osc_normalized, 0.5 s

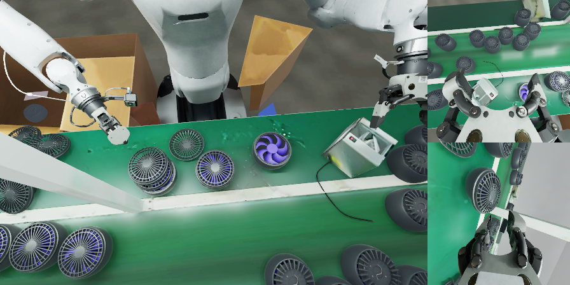R 262 -250 161, 71 54 -45, 35 28 89, 34. L 415 423 347, 81 -10 -58, -12 -99 1, 121. Camera 568 -9 724, -42 6 -90, 13 99 0

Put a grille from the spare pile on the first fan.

[-0.083, -0.051, -0.206, 0.295, -0.365, -0.011, 0.44, 0.000, 0.000, 0.000, 0.000, 0.000, 0.000, -1.00]
